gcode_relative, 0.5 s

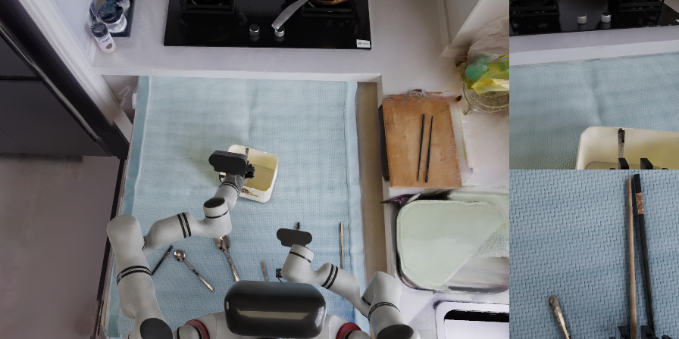R 191 -62 23, 0 0 -100, -11 -99 0, 18. L 512 90 160, 68 -13 -72, -18 -98 1, 17. Camera 37 22 1385, 35 2 -94, 3 -100 -1

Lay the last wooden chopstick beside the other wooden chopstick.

T1 G91 G1 X0.2 Y-1.0 Z-12.6 A-0.3 B0.0 C0.1 S6.9
T2 G91 G1 X-109.2 Y60.2 Z-9.7 A2.9 B15.6 C1.7 S17.0
